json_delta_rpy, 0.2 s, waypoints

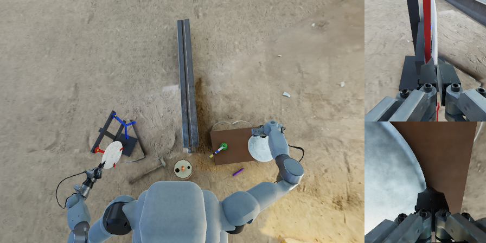R 511 -602 150, 23 -13 -96, 97 9 22, 0. L 283 542 194, 89 -37 -26, -35 -93 12, 3. Camera 79 -26 1516, 36 1 -93, 0 -100 -1

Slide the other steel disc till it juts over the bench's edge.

{"right": {"position": {"x": -19.3, "y": 0.8, "z": -4.4}, "rotation": {"roll": 0.2, "pitch": 0.5, "yaw": 0.2}}, "left": {"position": {"x": -0.1, "y": -0.1, "z": 0.0}, "rotation": {"roll": 0.1, "pitch": 0.0, "yaw": 0.0}, "grip": 0.00}}
